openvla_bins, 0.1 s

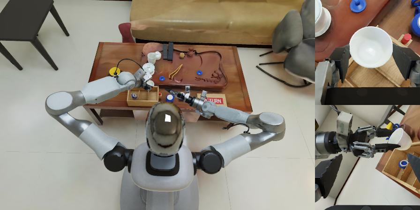R 63 -99 1145, -89 -41 17, 19 -2 98, 85. L -53 -147 1232, 39 -4 92, 61 76 -22, 54. Camera 1176, 1 -47 -88

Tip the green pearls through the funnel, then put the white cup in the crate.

128 128 128 128 128 128 235 130 131 129 125 130 122 132
